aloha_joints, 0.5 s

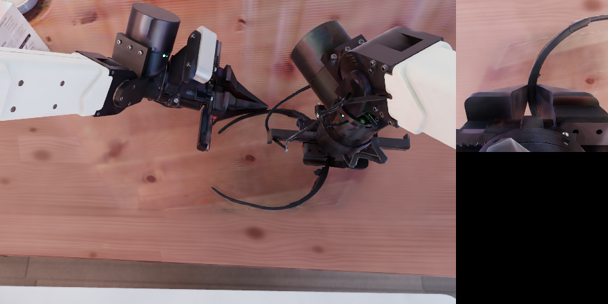R joints 31 97 63 -52 -1 35, 253 -147 74, -1 0 -100, 7 100 0, 8. L joints -30 123 67 12 56 39, 334 -57 78, -9 -93 -35, 100 -8 -3, 0. Camera 72 -15 624, 33 0 -94, 1 -100 0
[-0.529, 2.149, 1.178, 0.206, 0.982, 0.676, 0.00, 0.534, 1.699, 1.091, -0.911, -0.017, 0.609, 0.09]

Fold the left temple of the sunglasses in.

[-0.636, 2.074, 1.001, 0.410, 0.885, 0.546, 0.00, 0.534, 1.700, 1.091, -0.912, -0.017, 0.609, 0.03]
